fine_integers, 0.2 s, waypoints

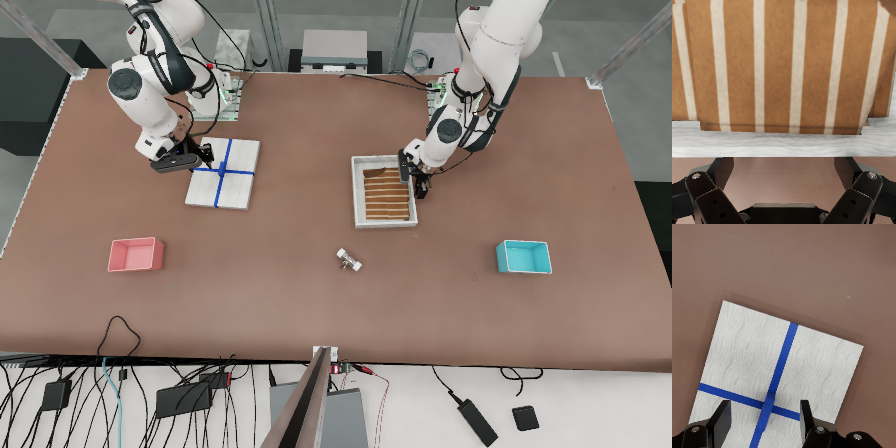R 410 -419 203, 1 0 -100, 24 -97 0, 55. L 375 325 20, 0 -2 -100, -100 -6 1, 88. Camera 872 33 1034, -31 -1 -95, -2 100 0
41034,-41886,20294,31181,3798,87,5545,37498,32472,2028,22740,-21438,147,8840

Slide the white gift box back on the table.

41035,-41889,20291,31179,3797,89,5547,37094,27884,1949,22782,-21543,-102,8831
